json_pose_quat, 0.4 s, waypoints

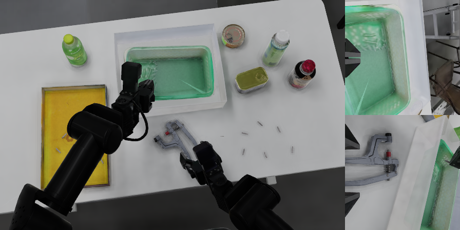R 401 -58 41, 69 33 -64, 43 -90 0, 64. L 598 63 110, 65 -33 -68, -31 -94 16, 3. Camera 144 24 1368, 27 -2 -96, -7 -100 0
{"right": {"position": [0.401, -0.058, 0.041], "rotation": [0.091, -0.885, -0.198, -0.412], "gripper": 0.064}, "left": {"position": [0.598, 0.063, 0.110], "rotation": [0.137, 0.911, -0.114, 0.373], "gripper": 0.003}}

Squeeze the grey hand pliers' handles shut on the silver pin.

{"right": {"rotation": [0.091, -0.884, -0.198, -0.413], "gripper": 0.063}, "left": {"position": [0.619, 0.056, 0.088], "rotation": [0.106, 0.916, -0.085, 0.376], "gripper": 0.000}}
